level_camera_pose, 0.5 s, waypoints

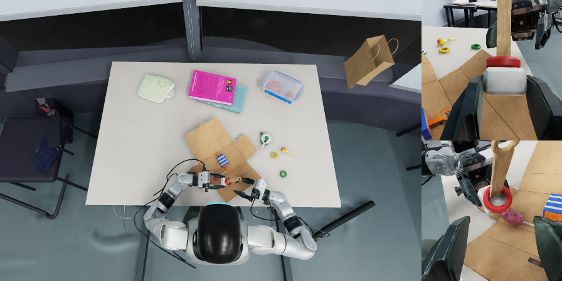R 132 966 136, -92 16 36, 39 27 88, 53. L 67 981 152, 100 5 -4, -3 -3 -100, 34. Camera 1079, 1 94 33, 100 -1 0
R533741284408516536539527588053 L517745288600505496497497400034

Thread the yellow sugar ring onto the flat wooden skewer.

R548745296420533550559524577054 L517745288600506497497497400020
